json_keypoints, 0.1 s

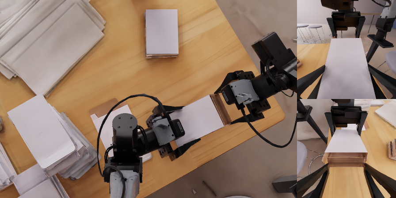R 295 -162 98, 8 76 -64, 99 -12 -1, 82. L 309 -57 80, -13 -96 -23, -99 13 2, 86. Camera 206 120 1264, 17 -11 -98, -52 -86 0
{"right": {"points": [285.3, -253.7, 174.8, 244.8, -156.0, 98.5, 346.1, -168.2, 97.4]}, "left": {"points": [325.6, 58.4, 107.7, 256.8, -50.0, 80.8, 362.1, -64.2, 78.7]}}

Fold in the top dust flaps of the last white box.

{"right": {"points": [285.8, -253.3, 175.8, 237.5, -154.7, 99.6, 354.4, -168.7, 98.4]}, "left": {"points": [327.1, 59.0, 108.5, 260.8, -50.1, 81.3, 362.9, -63.2, 79.5]}}
